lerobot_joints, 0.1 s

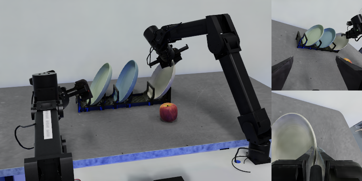R joints 23 122 108 -40 46 12, 531 -209 172, 65 -51 -57, -26 -85 46, 6. L joints 2 5 12 -15 23 -18, 221 237 183, 91 -37 -16, -29 -88 39, 90. Camera -813 271 558, 92 -22 -34, -23 -97 0
{"right_j1.pos": 23.3, "right_j2.pos": 122.0, "right_j3.pos": 107.9, "right_j4.pos": -40.2, "right_j5.pos": 46.4, "right_j6.pos": 12.3, "right_grip.pos": 6, "left_j1.pos": 1.8, "left_j2.pos": 5.5, "left_j3.pos": 11.7, "left_j4.pos": -15.5, "left_j5.pos": 23.0, "left_j6.pos": -18.4, "left_grip.pos": 100}

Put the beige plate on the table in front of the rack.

{"right_j1.pos": 22.3, "right_j2.pos": 120.7, "right_j3.pos": 110.1, "right_j4.pos": -42.7, "right_j5.pos": 45.7, "right_j6.pos": 11.0, "right_grip.pos": 0, "left_j1.pos": 1.8, "left_j2.pos": 5.5, "left_j3.pos": 11.7, "left_j4.pos": -15.5, "left_j5.pos": 23.0, "left_j6.pos": -18.4, "left_grip.pos": 100}
